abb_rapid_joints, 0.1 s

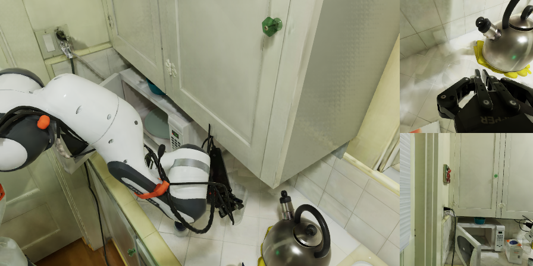R joints -49 18 3 -119 -149 173 -23, 474 -450 131, 48 -59 -65, -81 -59 -6, 9. Camera -120 -636 944, 67 36 -65, 47 -88 0
MoveAbsJ [-49.0,18.0,3.2,-119.1,-148.9,172.5,-23.5], vmax, fine, tool0;
g_MoveTo 8.6;

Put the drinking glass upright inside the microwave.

MoveAbsJ [-46.9,9.2,0.1,-129.5,-141.4,169.8,-27.2], vmax, fine, tool0;
g_MoveTo 0.0;
